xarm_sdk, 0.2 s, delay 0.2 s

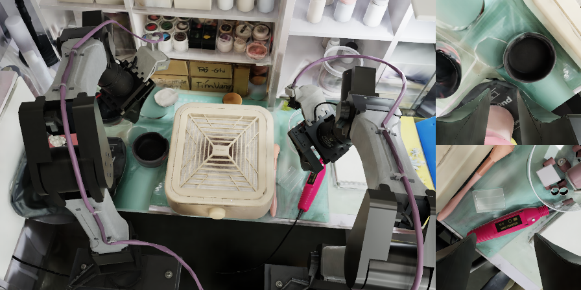R 256 -176 111, 33 34 -88, 71 -71 -1, 66. L 324 234 130, 26 -30 -92, -70 -71 3, 30. Camera -199 -4 863, 53 4 -85, 8 -100 0
right.set_servo_cartesian([255.5, -176.4, 111.3, -179.4, -28.2, 44.8])
right.set_gripper_position(647)
left.set_servo_cartesian([323.6, 234.5, 129.8, 178.1, -23.3, -43.7])
left.set_gripper_position(296)

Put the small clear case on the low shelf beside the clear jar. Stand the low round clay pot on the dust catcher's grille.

right.set_servo_cartesian([249.1, -146.2, 73.5, -181.8, -34.3, 62.0])
right.set_gripper_position(649)
left.set_servo_cartesian([331.3, 222.4, 85.7, 179.5, -29.3, -60.1])
left.set_gripper_position(293)
